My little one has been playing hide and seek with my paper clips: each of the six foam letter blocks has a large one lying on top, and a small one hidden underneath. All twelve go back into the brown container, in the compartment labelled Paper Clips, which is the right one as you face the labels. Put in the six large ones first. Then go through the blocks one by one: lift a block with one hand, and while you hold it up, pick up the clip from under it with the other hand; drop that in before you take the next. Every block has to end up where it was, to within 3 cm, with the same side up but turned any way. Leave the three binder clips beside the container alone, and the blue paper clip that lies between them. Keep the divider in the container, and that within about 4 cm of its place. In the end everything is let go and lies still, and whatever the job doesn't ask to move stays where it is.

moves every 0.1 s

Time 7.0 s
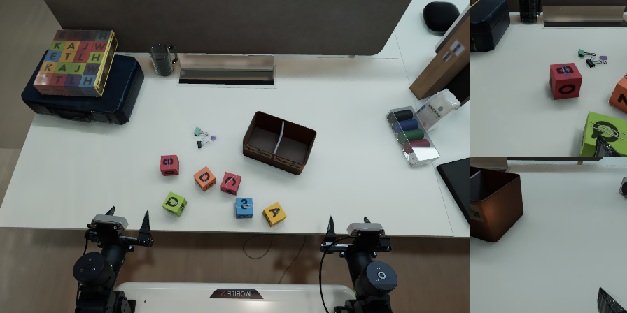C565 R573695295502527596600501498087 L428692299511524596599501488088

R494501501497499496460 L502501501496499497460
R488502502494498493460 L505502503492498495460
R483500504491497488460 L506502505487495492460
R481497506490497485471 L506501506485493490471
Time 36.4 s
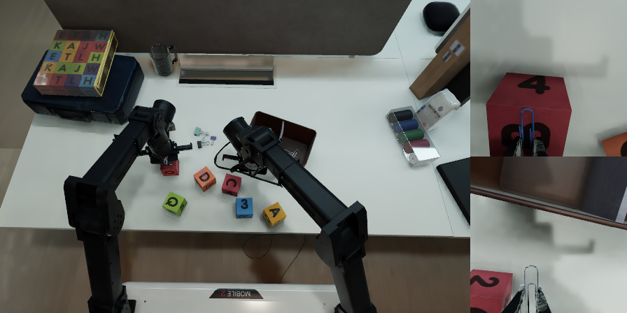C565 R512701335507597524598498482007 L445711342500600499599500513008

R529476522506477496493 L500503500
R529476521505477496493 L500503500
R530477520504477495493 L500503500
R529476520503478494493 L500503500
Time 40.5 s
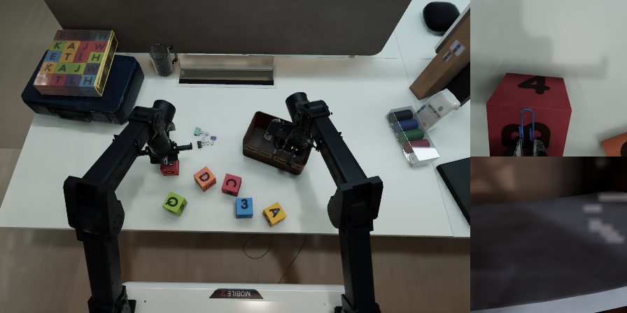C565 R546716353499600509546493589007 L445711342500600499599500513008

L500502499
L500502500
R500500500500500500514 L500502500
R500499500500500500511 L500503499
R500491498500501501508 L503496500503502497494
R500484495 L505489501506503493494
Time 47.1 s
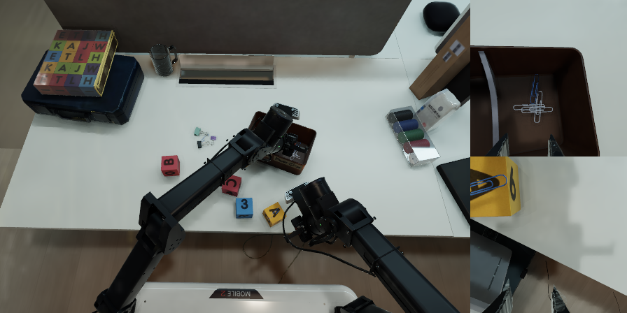C565 R546700291492598518590499544026 L535689351549574546584474452025

L465505488487489499500
L465508488487488499500
R497501501498504501500 L465509488487488500500
R494502503497509501500 L465508488486488500500
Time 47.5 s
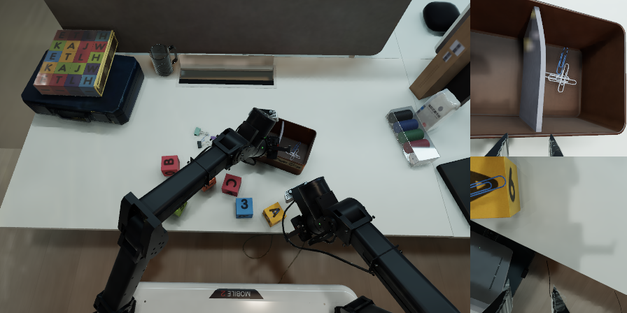C565 R545701291493598517591500541026 L522692347543581540590468469025

R490503505496516502500 L464509488486488502500
R487504505495520502500 L464510487486488503500
R487505506494522501500 L464511486486487504500
R487504506494523501500 L464511486485487504500
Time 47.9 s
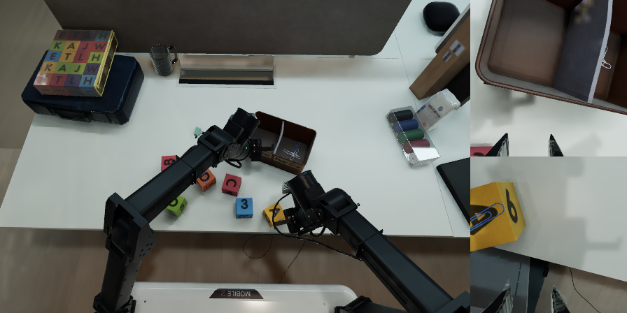C565 R541703294494599513598503519026 L509695343534588532594468488025

R488504506494524501500 L463510486485487505500
R488504505495524500500 L463511486485486506500
R488505505495523500500 L463511485485486507500
R488505504495523500500 L462511485485486508500
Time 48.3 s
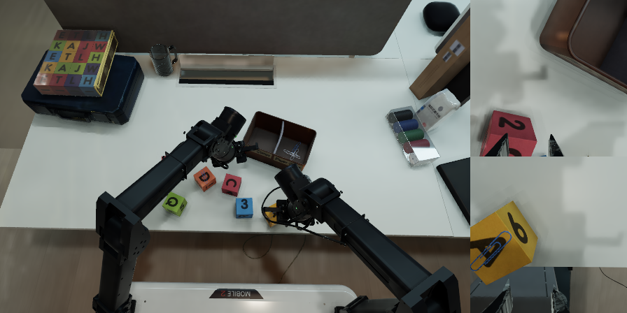C565 R536704297497600508600504494026 L498697339525594523596473506025

R489504505494523499500 L461511485485486509500
R489504504494523499500 L461511485485485510500
R493503501496515499500 L475507489490490508500
R494502500497514499500 L478509491491491508500
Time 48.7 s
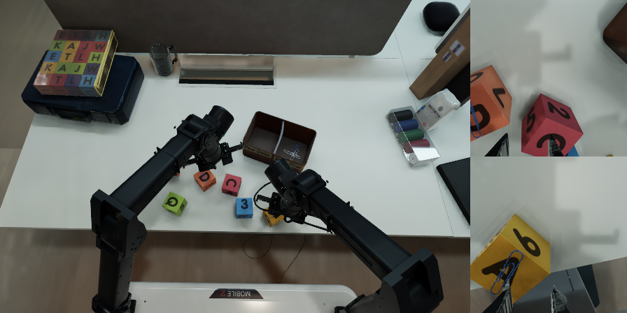C565 R532706300499600504595502469026 L485699335513598511596484524025

R493502501497514499500 L478511490491491508500
R493502502497514499500 L475512490490491509500
R496501500497509499500 L481509493493493507500
R497501499498508499500 L486510494495496505500
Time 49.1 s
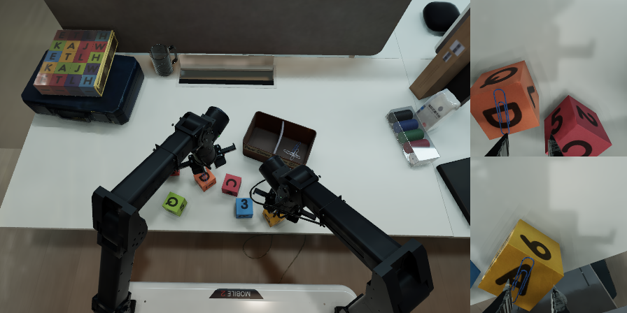C565 R530707302500600501589500454026 L479702333505600503594494533025

R497501499498507499500 L490511495496497504500
R496501499498507499500 L489512495497497504500
R497500499498506499500 L489510496497497504500
R497501498498506499500 L490509496497497503500
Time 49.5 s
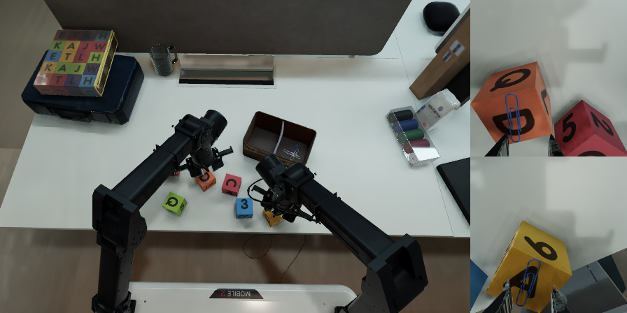C565 R529708302501600500585499447026 L477705332503600501593497535025

R498501499498506499500 L491508497498497503500
R498501499498505499500 L491508496498498503500
R498500498498504500500 L492506497498498503500
R499500497498502500500 L493503498499498502500
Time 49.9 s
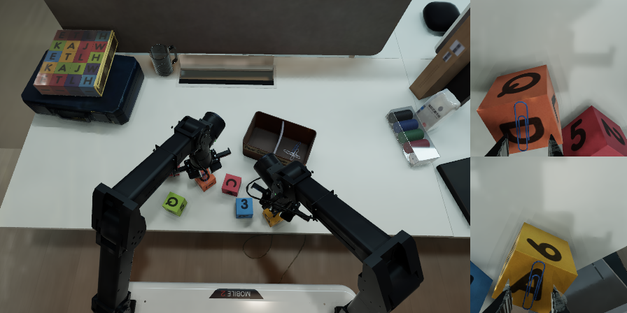C565 R528708303502600499582498443026 L475707331502600499593499537025

R499499497 L495502499
R500499497 L496501498
R500499497 L496501498
R500499497 L496500498
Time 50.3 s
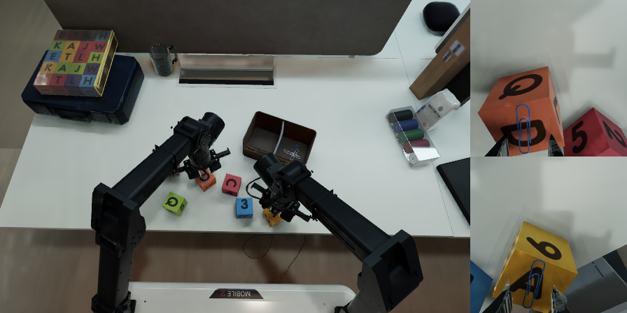C565 R528708303502600498582498442026 L475708331502600499593499537025

R500499498 L496500498
L497500498
L498500499
hold
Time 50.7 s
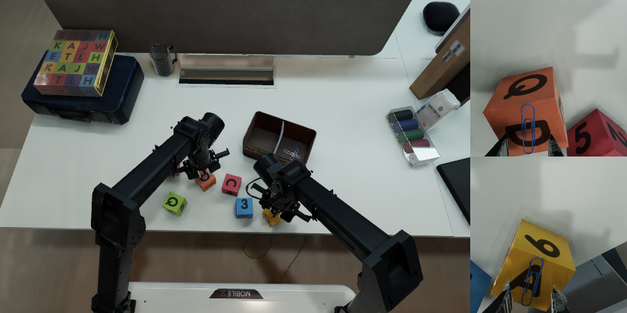C565 R528708302502600497582497442026 L474708331500600499592500538025

hold
hold
hold
R500502499500506500500
R499504498500512500500
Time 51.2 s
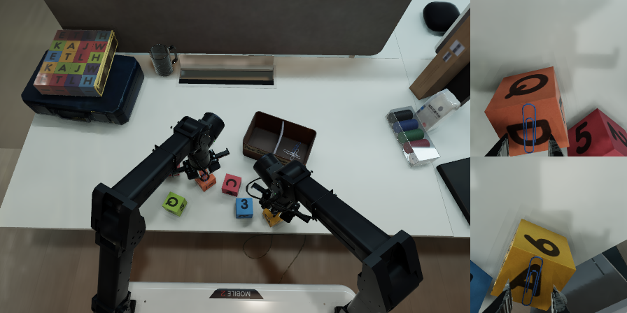C565 R528708302502600497579497439026 L474708331500600499592500538025

R499506498500515500500 L500504498
R499506499501514500500 L501507497
R499505500501512500500 L502507497
R499505500501508500500 L503506499
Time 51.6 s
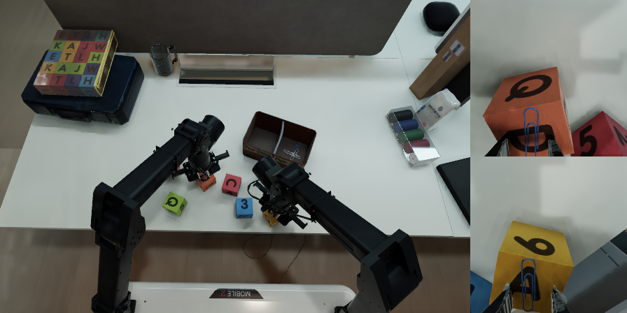C565 R527710302502600497569497427026 L474710330500600498592501538025

R500507501501506500500 L502507499
R500509500500505499500 L501508500
R500506501500503499473 L502506500500500500475
R501504501500501499473 L502504500500501500475
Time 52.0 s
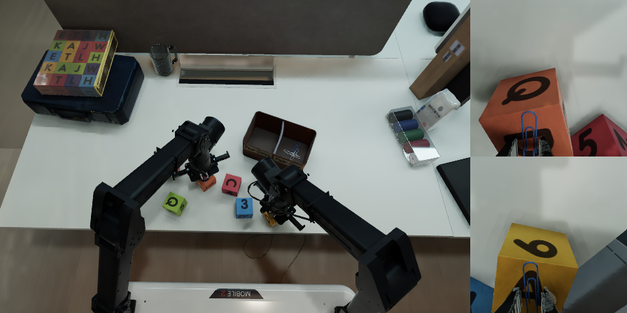C565 R527711302501600497565497424011 L474711330500600499592500539011

R502503500500500499485 L501504499499501501487
R502503500500500500493 L501504499499500501494
R502503500500500500493 L501504499499500501494
R501503500500500500493 L501504499499501500494
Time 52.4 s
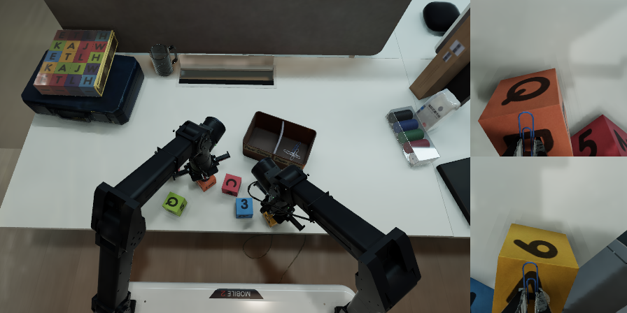C565 R527712302501600497565497424007 L474711330500600499592501538008

R501502500 L501504499
R501502500 L501503499
R501502500 L501503499
R501502500 L501503499
R501502500 L501502499
R502495502501499500493 L501502500
R503487504501497500493 L500502499
R505481512502489500493 L500502499
R507478518503482501493 L501502500
R509479522504478501493 L501502499
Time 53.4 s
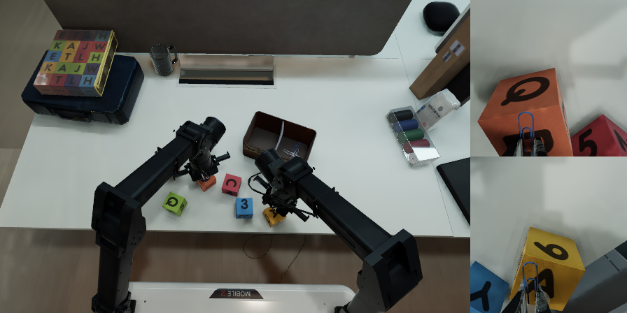C565 R528706305500600499572500431007 L474711330500600499592501538008

R510482522504476500493 L500502499
R510484523504476499493 L500502499
R509485524504476499493 L500502499
R510485524505476499493 L500502500
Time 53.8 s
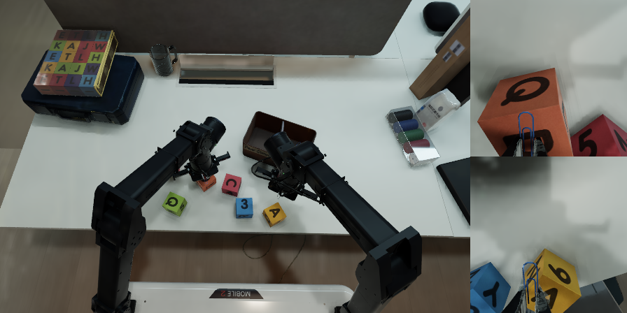C565 R531700315498600505590504457007 L474711330500600499592501538008

R510485524505476498493 L500502500
R510484524504476498493 L500502499
R510485525504476497493 L500502499
R510485524503475497493 L500502500
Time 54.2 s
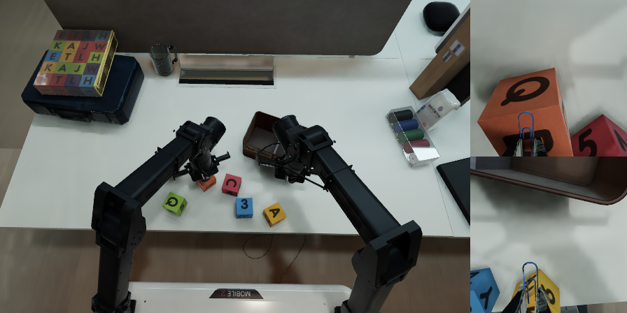C565 R534695325497600509599504484007 L474711330500600499592501538008

R510485524503475497493 L500502500
R510485523503476497493 L500502500
R510485523503476497493 L500502499
R509487524502476496493 L500502499
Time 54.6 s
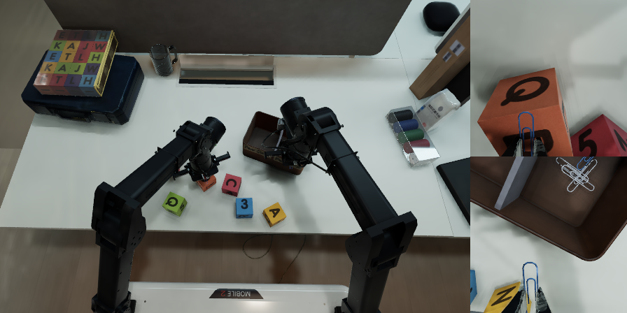C565 R538689334497599512599501513007 L474711330500600499592501538008

R510489525501476496493 L500502500
R510496524501476496493 L500502500
R511502524501475496493 L500502499
R509511521500475496493 L500502499
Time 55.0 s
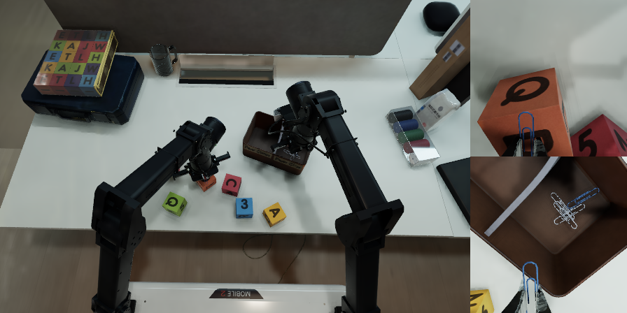C565 R541689344498599513591497540007 L474711330500600499592501538008

R507517518500476496493 L500502500
R505522513500476496493 L500502500
R504523513501476497493 L500502499
R503524512501476497493 L500502499
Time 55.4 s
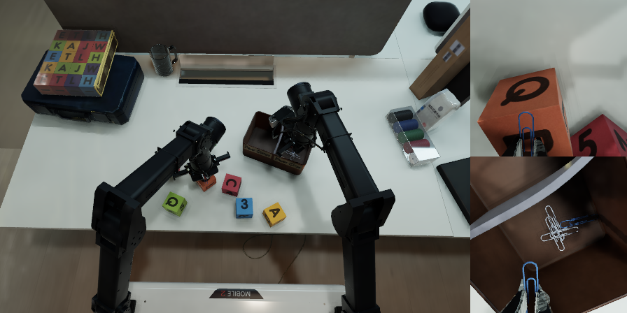C565 R543698348499599510576494565007 L474711330500600499592501538008

R503526511501476497493 L500502500
R503525510501477498493 L500502500
R502521510501480498493 L500502499
R501516509501484499493 L500502499
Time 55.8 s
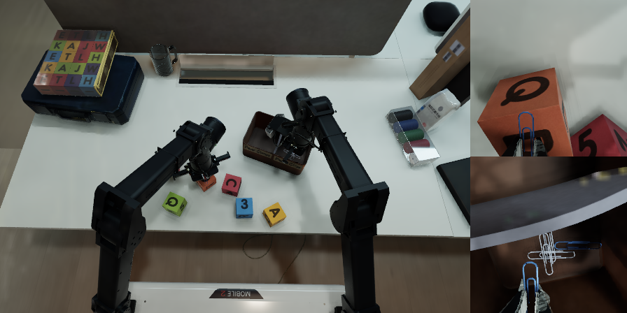C565 R545708351499600509557493582007 L474711330500600499592501538008

R501512506501489499493 L500502500
R501510505501493500493 L500502500
R501508505501495500493 L500502500
R501508505500496500493 L500502499
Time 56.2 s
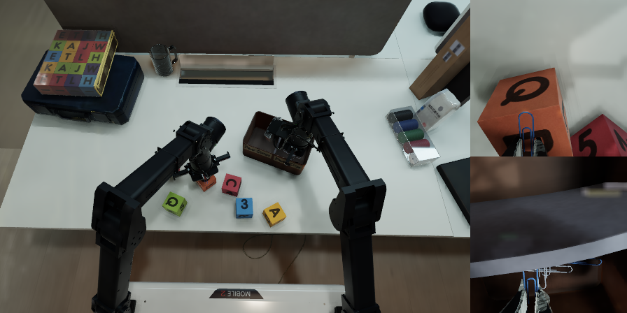C565 R545712352499600509549493587007 L474711330500600499592501538008

R501507504500497500493 L500502499
R500506504501497500493 L500502500
R500504504501497501493 L500502500
R501504504 L500502500
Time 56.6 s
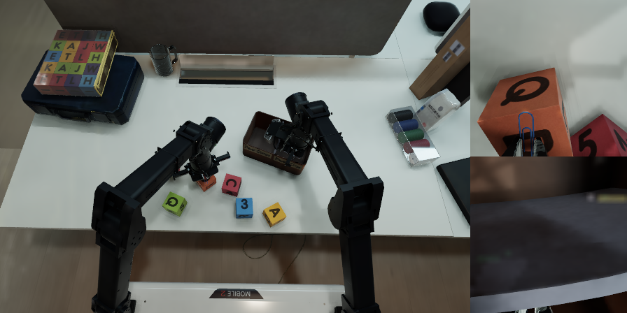C565 R545715353499600508546493588007 L474711330500600499592501538008

R500502502 L500502500
R499499502 L500502500
R499498502 L500502499
R499498501 L500502500
R499498501 L500502500
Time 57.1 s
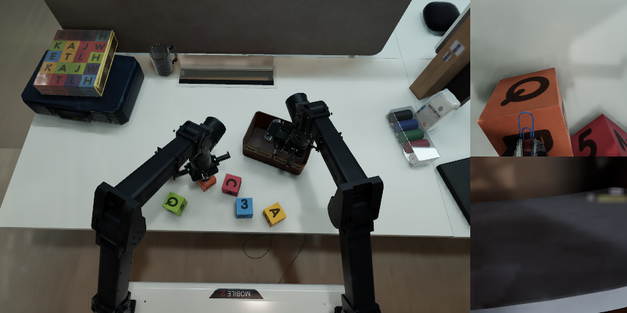C565 R546716353499600508546493589007 L474711330500600499592501538008

R499498501 L500502499
R499498501 L500502499
L500502500
L500502500
L500502499
L500502499
R500499500500500500514 L503495501501500499494
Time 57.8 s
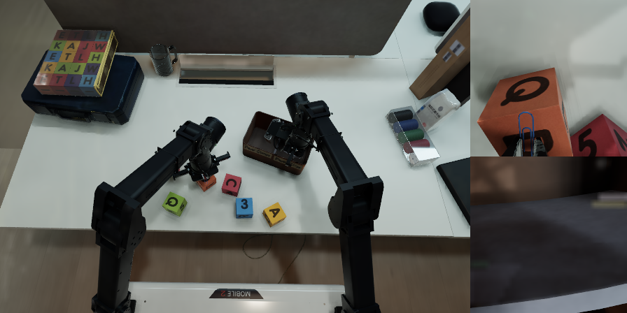C565 R545716353498600509546493589007 L474711330500600499592501538008

R500499500500500500511 L505487502501501499494
R500491499500501500508 L516481505506506495494
R500483499501502500500 L525478508510510491494
R500473499502509501500 L532477511513512489494
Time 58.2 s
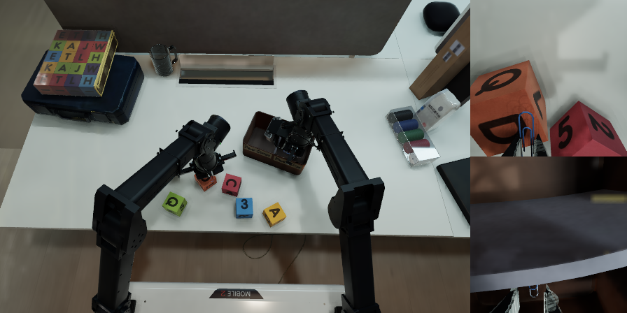C565 R545712353498600509547493588017 L481707331506600505595493530008

R501465499504515502500 L533477514514513488494
R502460499505519502510 L533479514514513489494
R503459498505520502510 L534479514515513490494
R509465492504520502506 L534479514515512491494
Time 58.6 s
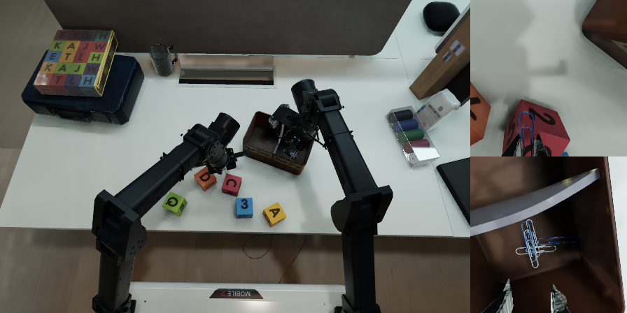C565 R546698353498599516565490575026 L493703335520597517597478513008

R514469487504520502500 L535478515515512491494
R523479482504520503500 L534477516515512492494
R528489481504521503500 L535476517516512493494
R531499482504521503500 L535479515515512494494
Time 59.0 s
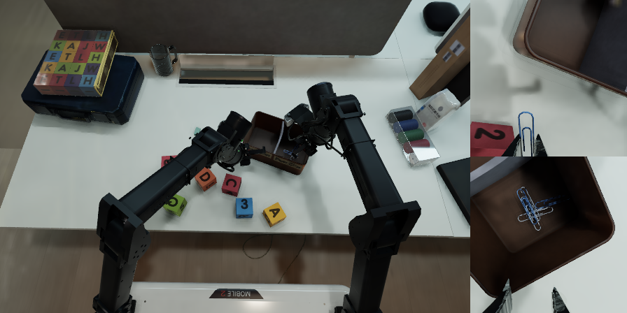C565 R554692345499598519581490557026 L505697340531591529595469494008

R529505483504520502500 L534481515515512495494
R528507483504520502500 L533480516515511495494
R528507483504520503500 L534478516515510496494
R528506483503520503500 L534478516515510497494
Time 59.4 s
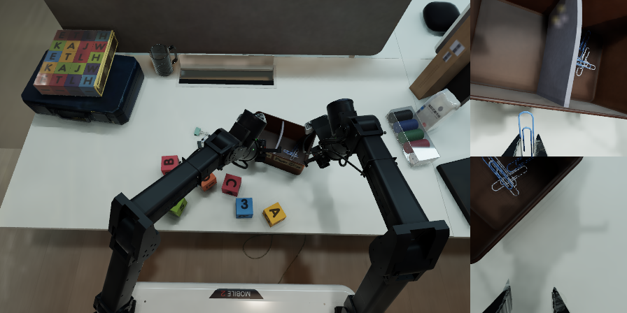C565 R564694337500598521593492536026 L518693344540584537591467476008

R529507483502520503500 L534478515515510497494
R529508482501520502500 L533479515515510498494
R528508481501519503500 L533478516514510499494
R526507482501518503500 L533482515514510500494
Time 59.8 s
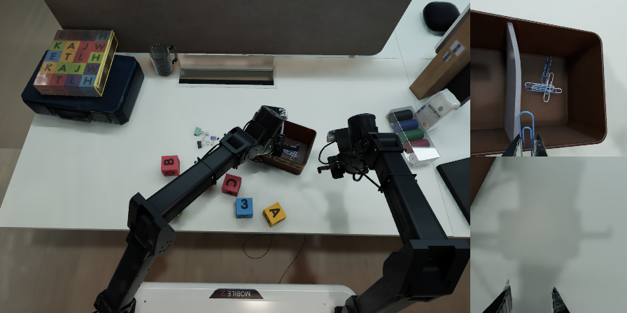C565 R574697329503598520599494515026 L529689349546578543587470461008

R524507483501517503500 L532488513513509500494
R521506487500515502500 L530499512512509502494
R517505489500512502500 L529505512512509502494
R512504492500509501500 L521511510511508503494
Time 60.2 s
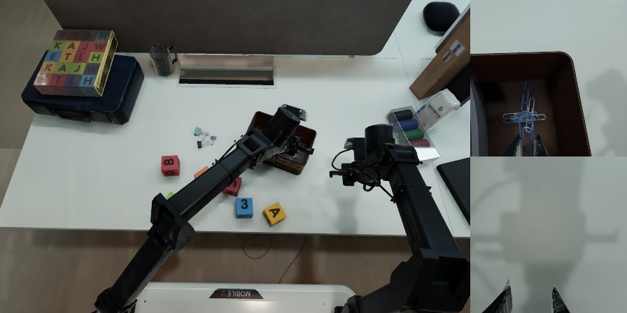C565 R582699323503598519600498495026 L542693353550573547581479446008

R509503494500507501500 L515511508510507502494
R507502497501506500500 L511506508509505500494
R504502498501504500500 L507498507507503499494
R504501499 L506498505505502499494
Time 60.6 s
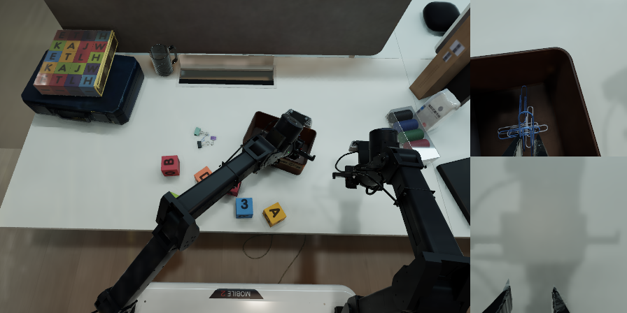C565 R584700321503598519600498490026 L545699354551571548578484440008

R504501499500502500500 L505498504504501499494
R503501499 L505500504504501499494
R502501499500502500500 L505500504504501499494
R502501499 L505498504504501499494
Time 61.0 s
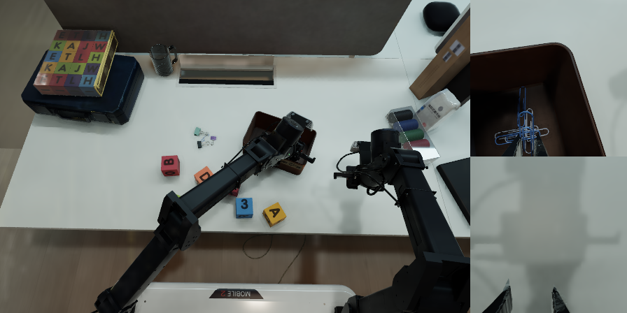C565 R585700321503598518599499489026 L546702354551571548577486438008

R503501499 L504497504503501499494
R503501499500502500500 L504497503503501499494
R502502498 L504495503503501498494
R501501499 L504491503504500497494
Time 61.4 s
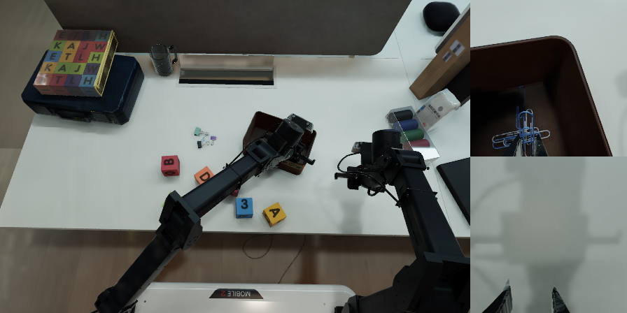C565 R585700320503598518599499488026 L547704354551571548577487437008

L503490503503500498494
L503487503503500498494
L502485503503500498494
L501489502
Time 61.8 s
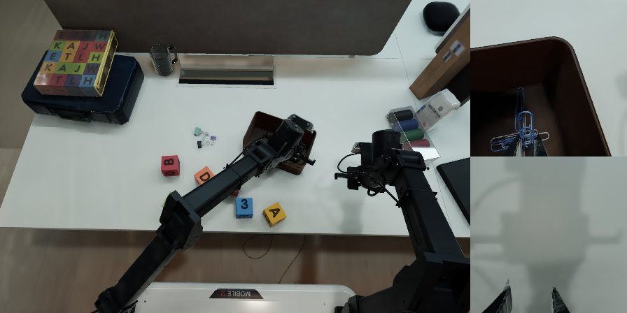C565 R585700320503598518599499487026 L547705355551571548577487437008

L501489502
L501490502
L502491502
L501492502
L501494501
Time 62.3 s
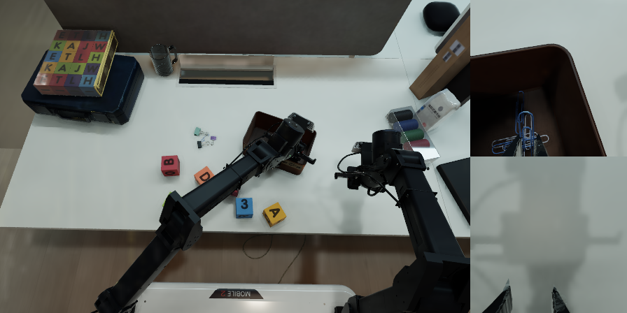C565 R585700320503598518599499487026 L547703355552570549577488437008

L500497500
hold
hold
hold
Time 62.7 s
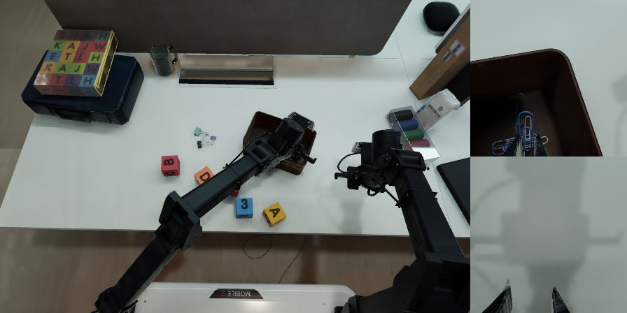C565 R585700320503598518599499487026 L547702355552569550577488437008

hold
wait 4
L500499500500500500514
L500499500500500500512
L499491498500500500508
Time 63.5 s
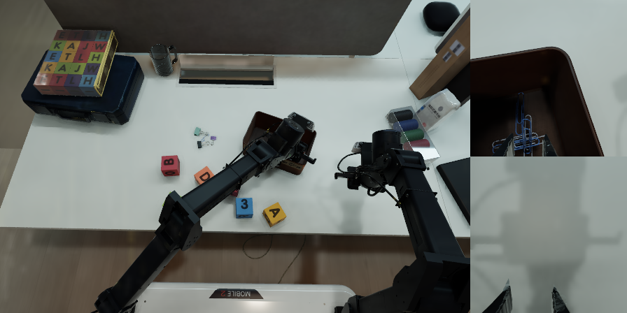C565 R585700320503598518599499487026 L547703355552570550577488437018

L498484496
L496474490501503502500
L494468485502505504500
L491474476501506507540
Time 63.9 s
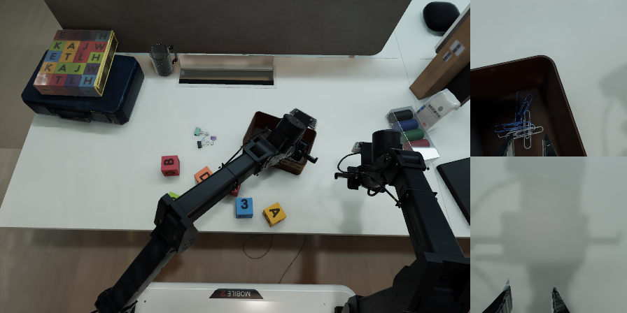C565 R585700320503598518599499487026 L546692351552569549575491434024

L488484470500506508540
L485499465498506509540
L485506465497506509526
L486510466497507509514
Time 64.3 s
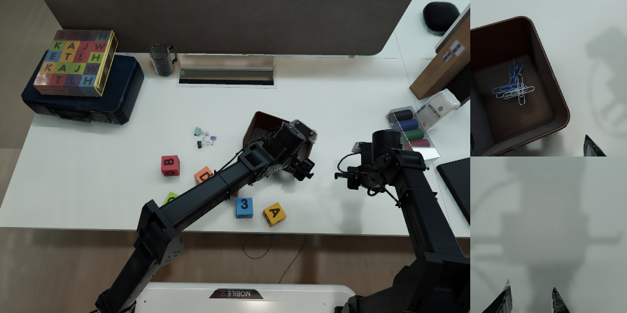C565 R585700320503598518599499487026 L541690339548576544570497428074

L486512467497507509500
L486514466497507509500
L485514466496507509500
L486514466495507509500
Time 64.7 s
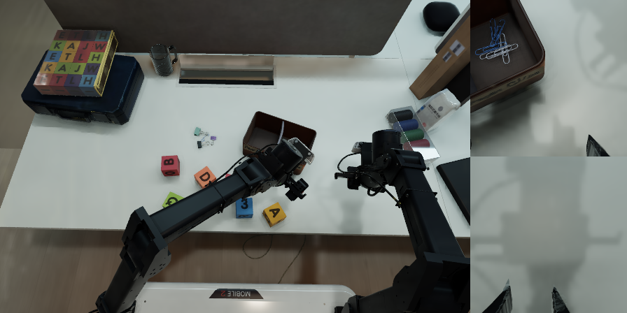C565 R585700320503598518599499487026 L536694326544582537563501422076

L485514466494508510500
L485516464493508511500
L484516463492508511500
L490512476494505507500
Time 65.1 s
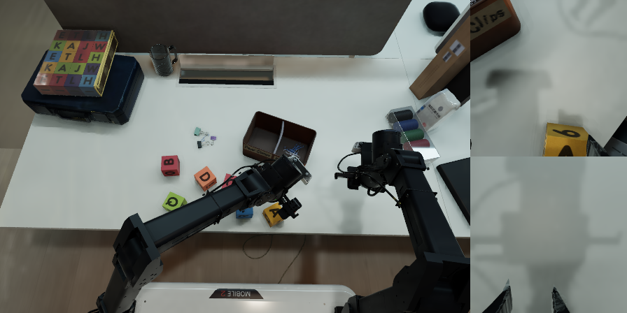C565 R585700320503598518599499487026 L531697315537588528556503417076

L490511479494505506500
L490512480494505506500
L489513477493506507500
L493510484495504505500
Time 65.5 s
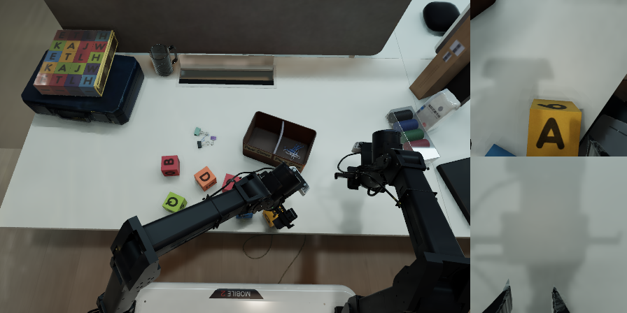C565 R585700320503598518599499487026 L528700308533592521551501414076

L494511488496502504500
L495511490497502503500
L495512490497502503500
L497510491497501502500
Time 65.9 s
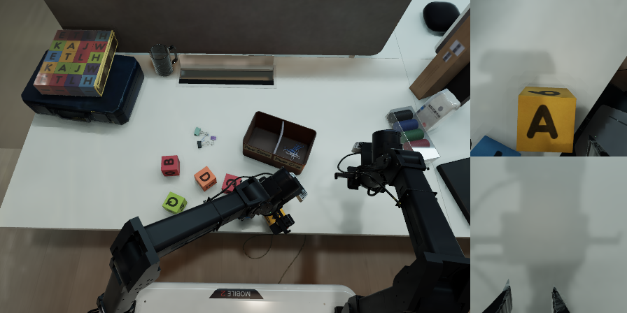C565 R585700320503598518599499487026 L526703305530594518549501413076

L498508492497501501500
L498508493
L497508493498501501500
L498508493
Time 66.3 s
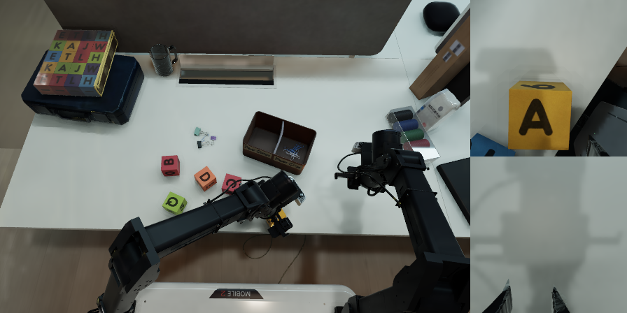C565 R585700320503598518599499487026 L526706303529594516548500412076

L499505495
L499503497
L499503498
L499503498
L499503498
L499503498
L499503498
L499503499
L498502499
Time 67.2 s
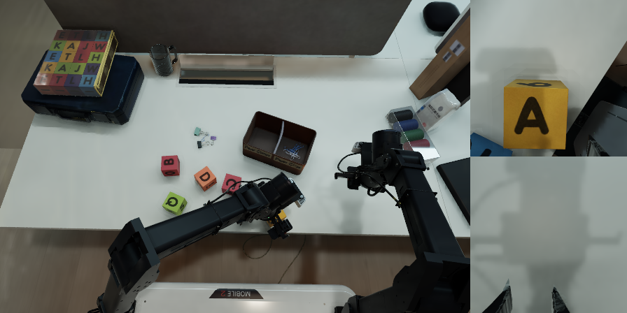C565 R585700320503598518599499487026 L525706302529594516548500412076

L499502499
L499502500
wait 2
L501508499499502501500
L503514498499505501500
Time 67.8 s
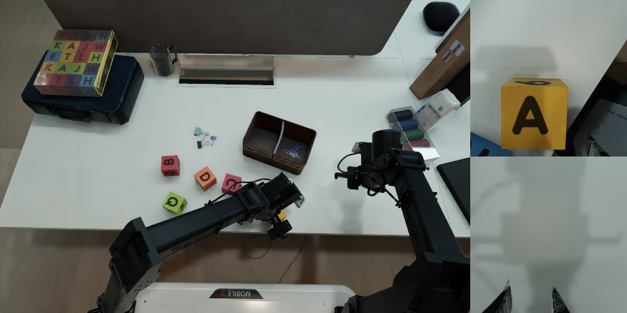C565 R585700320503598518599499487026 L525708302528595514547499411076

L504516498500504501500
L505513500
L505510501
L505508501
